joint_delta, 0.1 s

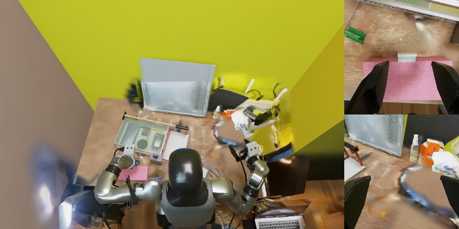R joints 4 -26 -55 -34 25 52 61, 232 -273 191, 88 37 -30, 37 -93 -4, 82. L joints -129 117 -136 -25 -112 51 25, 191 266 86, 30 -2 -95, -7 -100 0, 52. Camera -143 41 1156, 50 1 -87, -3 -100 -2

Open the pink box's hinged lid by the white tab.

R500500500500500500500501 L438502445514492518513501
